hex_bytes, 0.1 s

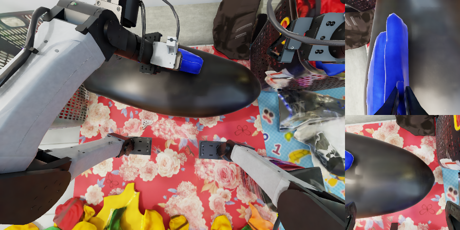R 276 246 184, 1 89 46, 100 1 -3, 98. L -18 361 227, 62 77 18, -20 37 -91, 9. Camera 738, -1 99 14, 100 1 0

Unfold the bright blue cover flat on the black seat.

8008008008008008000007F192C8148D57FD890FFF
